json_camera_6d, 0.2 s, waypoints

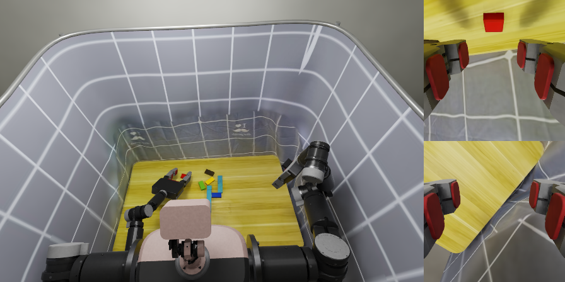R 354 176 1085, 2 37 93, 72 -65 24, 105. L -181 198 1367, 27 -28 92, -95 -25 20, 76. Camera 1226, -2 -64 -77
{"right": {"position": [0.354, 0.176, 1.085], "rotation": [-0.690, -0.665, 0.287, 0.724, -0.646, 0.242], "gripper": 0.105}, "left": {"position": [-0.181, 0.198, 1.367], "rotation": [-0.176, 0.926, 0.333, -0.948, -0.251, 0.196], "gripper": 0.076}}

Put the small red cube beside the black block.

{"right": {"position": [0.354, 0.177, 1.085], "rotation": [-0.690, -0.664, 0.286, 0.723, -0.647, 0.243], "gripper": 0.106}, "left": {"position": [-0.181, 0.211, 1.384], "rotation": [-0.177, 0.924, 0.339, -0.947, -0.254, 0.198], "gripper": 0.077}}
